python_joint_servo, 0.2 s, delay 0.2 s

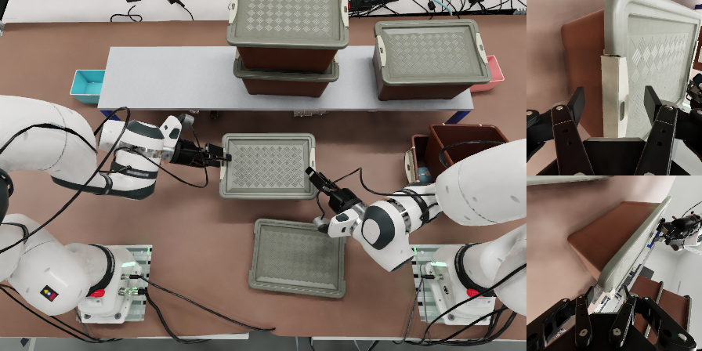R joints 45 9 26 -158 -136 119 47, 274 -103 127, 78 50 -38, 2 59 81, 63. L joints -38 2 3 -154 -106 141 62, 317 178 124, 4 -76 -65, -1 -65 76, 64. Camera -43 32 1036, 32 2 -95, 0 -100 -3
right.servo_j([0.792, 0.160, 0.453, -2.756, -2.374, 2.085, 0.815])
right.gripper.move(0.063)
left.servo_j([-0.656, 0.033, 0.045, -2.686, -1.858, 2.468, 1.073])
left.gripper.move(0.064)

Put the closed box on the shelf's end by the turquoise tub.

right.servo_j([0.799, 0.146, 0.447, -2.762, -2.381, 2.096, 0.816])
right.gripper.move(0.050)
left.servo_j([-0.652, 0.027, 0.049, -2.692, -1.854, 2.458, 1.075])
left.gripper.move(0.050)
